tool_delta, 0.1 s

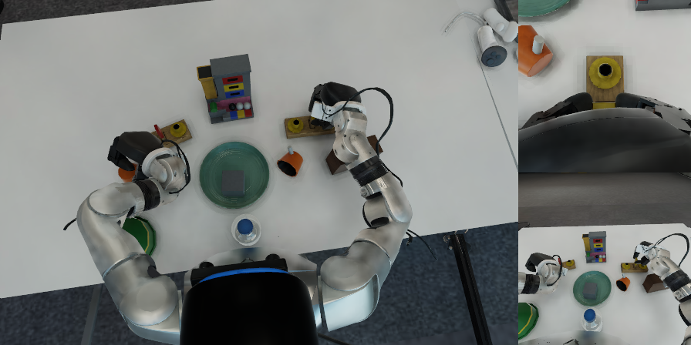R 137 651 342, -47 88 -3, -11 -2 99, 21, tips -22 67 121, -22 102 122, -53 48 55. L -300 651 211, -51 82 -25, -39 4 92, 81, tips 32 35 121, 35 134 118, 58 47 55. Camera 725, 0 96 29, 100 0 0

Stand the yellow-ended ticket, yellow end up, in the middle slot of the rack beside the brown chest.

R498502507502500501479i500500500m500500500 L500500500500500500496t500499500i500500500m500500500
